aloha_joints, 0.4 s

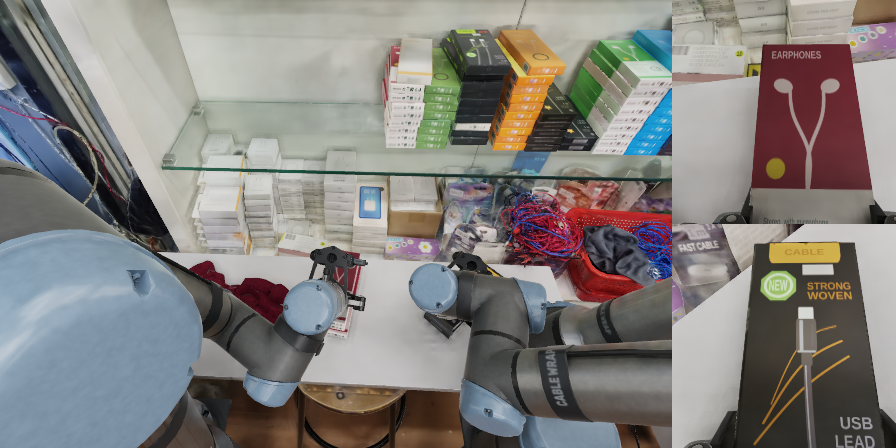R joints -19 -70 -158 -57 62 121, 294 -251 23, 36 -38 -85, -72 -69 0, 88. L joints -123 -97 -153 11 103 -21, 296 24 50, 54 -9 -84, -16 -99 0, 66. Camera -119 -6 773, 66 4 -75, 4 -100 -2
[-2.155, -1.694, -2.679, 0.189, 1.796, -0.364, 0.75, -0.340, -1.227, -2.759, -0.994, 1.086, 2.105, 1.00]

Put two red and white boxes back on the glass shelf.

[-1.937, -1.203, -2.664, -0.294, 1.723, -0.241, 0.30, -0.340, -1.227, -2.759, -0.994, 1.086, 2.105, 1.00]
